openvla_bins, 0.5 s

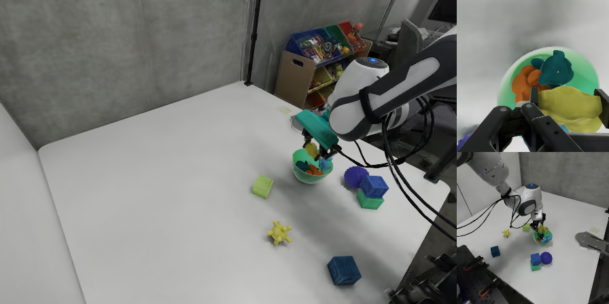R 290 1 781, -12 61 78, -48 -73 49, 60. Camera 655, 4 -75 -67

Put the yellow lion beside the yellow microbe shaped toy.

113 151 85 116 131 125 57
